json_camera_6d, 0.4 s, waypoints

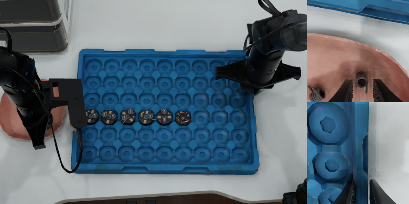R 203 -30 1041, 0 40 92, 100 1 0, 12. L -223 38 1013, 0 40 92, 19 90 -40, 18. Camera 970, 0 -40 -91
{"right": {"position": [0.203, -0.030, 1.041], "rotation": [0.010, -0.918, 0.396, 1.000, 0.010, -0.001], "gripper": 0.012}, "left": {"position": [-0.223, 0.038, 1.013], "rotation": [0.983, -0.171, 0.072, 0.185, 0.899, -0.397], "gripper": 0.018}}

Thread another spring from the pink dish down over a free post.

{"right": {"position": [0.203, -0.030, 1.041], "rotation": [0.010, -0.918, 0.396, 1.000, 0.010, -0.001], "gripper": 0.000}, "left": {"position": [-0.223, 0.043, 1.022], "rotation": [0.983, -0.168, 0.074, 0.183, 0.900, -0.396], "gripper": 0.018}}
